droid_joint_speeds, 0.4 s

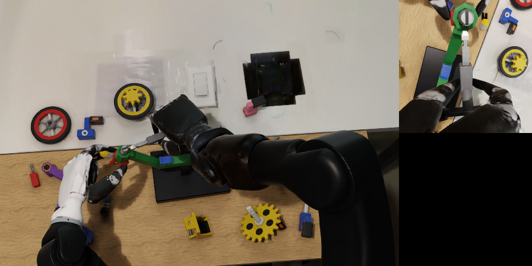R joints -121 -16 132 -3 70 18 -29, 482 57 202, 7 31 -95, 94 31 17, 13, tips 14 92 167, 13 124 187, 6 91 124, -8 97 116, -31 110 118. L joints -29 -9 26 -34 68 24 -72, 453 138 184, 40 -82 -42, 91 41 6, 32, tips -12 95 163, -12 149 170, -3 110 116, 11 112 111, 35 114 109. Camera 139 15 1118, 35 -4 -94, -12 -99 0

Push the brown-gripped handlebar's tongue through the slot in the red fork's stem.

[-0.02, 0.02, -0.01, 0.01, 0.01, -0.02, 0.02, 1.00, 0.000, 0.000, 0.000, 0.000, 0.000, 0.000, 0.000, 0.000, 0.000, 0.000, 0.000, 0.000, 0.000, 0.000, 0.000, 0.00, 0.00, 0.00, 0.00, 0.00, 0.00, 0.00, 1.00, 0.000, 0.000, 0.000, 0.000, 0.000, 0.000, 0.000, 0.000, 0.000, 0.000, 0.000, 0.000, 0.000, 0.000, 0.000]
